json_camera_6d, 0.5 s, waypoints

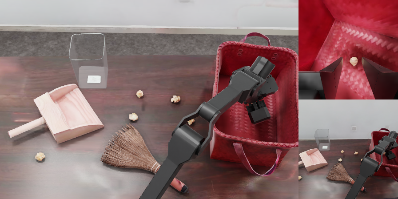R 354 -3 1266, 37 16 92, 30 91 -28, 38. Camera 1074, 0 -58 -81
{"arm": {"position": [0.354, -0.003, 1.266], "rotation": [0.881, -0.376, -0.287, 0.299, 0.913, -0.278], "gripper": 0.038}}

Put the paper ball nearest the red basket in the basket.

{"arm": {"position": [0.299, -0.063, 1.182], "rotation": [0.885, -0.371, -0.281, 0.297, 0.915, -0.275], "gripper": 0.051}}
